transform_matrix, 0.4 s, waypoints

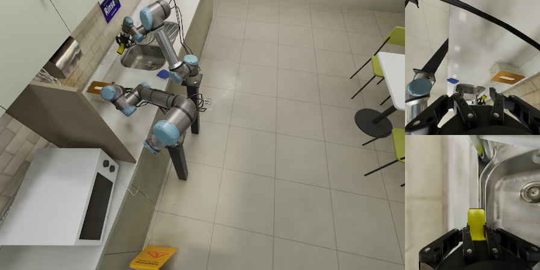R 703 -475 94, 50 2 -87, -87 -1 -50, 34. L 346 147 278, 23 -67 -71, 95 33 0, 71. Camera -353 928 1293, 10 -47 -87, -98 -21 0
right matrix: 0.015 -0.866 0.500 0.703 -1.000 -0.009 0.015 -0.475 -0.009 -0.500 -0.866 0.094; gripper: 0.034
left matrix: -0.229 0.945 0.232 0.346 0.670 0.326 -0.667 0.147 -0.706 0.003 -0.708 0.278; gripper: 0.071

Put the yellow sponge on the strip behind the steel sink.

right matrix: 0.011 -0.849 0.529 0.707 -1.000 -0.012 0.002 -0.498 0.004 -0.529 -0.849 0.090; gripper: 0.000
left matrix: -0.229 0.945 0.235 0.346 0.673 0.328 -0.663 0.148 -0.703 0.006 -0.711 0.278; gripper: 0.070
